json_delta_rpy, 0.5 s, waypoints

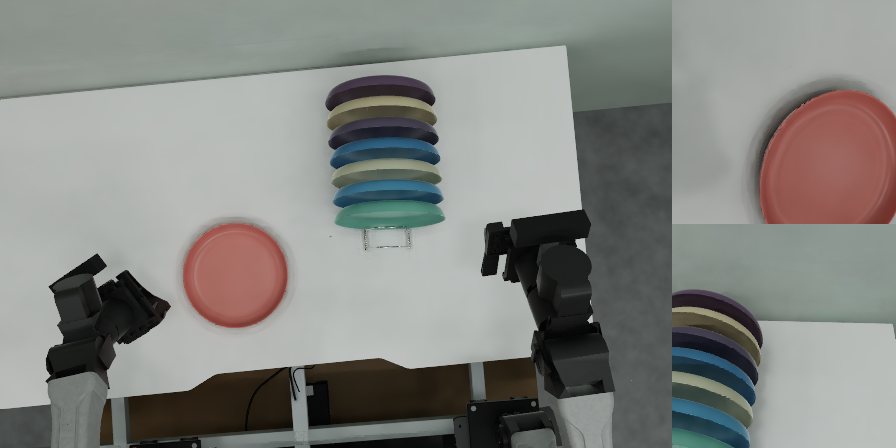R 338 -297 347, 78 3 -63, 2 -100 -2, 73. L 281 273 156, 36 -23 -91, 36 -86 36, 35. Camera 320 -40 1415, 6 0 -100, -12 -99 0

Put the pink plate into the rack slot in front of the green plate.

{"left": {"position": {"x": -13.6, "y": -20.5, "z": -74.6}, "rotation": {"roll": -9.7, "pitch": 10.1, "yaw": 4.4}, "grip": 0.49}}
